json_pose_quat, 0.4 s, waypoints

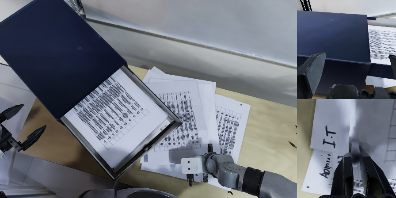R 178 -131 68, 11 18 -98, 95 28 15, 9. L 165 352 315, 84 -47 -26, -49 -87 1, 81. Camera 73 23 957, 30 7 -95, 21 -98 0
{"right": {"position": [0.178, -0.131, 0.068], "rotation": [0.009, -0.591, -0.800, -0.104], "gripper": 0.009}, "left": {"position": [0.165, 0.352, 0.315], "rotation": [0.158, 0.770, -0.197, 0.586], "gripper": 0.081}}

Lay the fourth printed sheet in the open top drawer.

{"right": {"position": [0.179, -0.140, 0.074], "rotation": [0.013, -0.589, -0.801, -0.107], "gripper": 0.000}, "left": {"position": [0.165, 0.351, 0.315], "rotation": [0.158, 0.770, -0.198, 0.586]}}
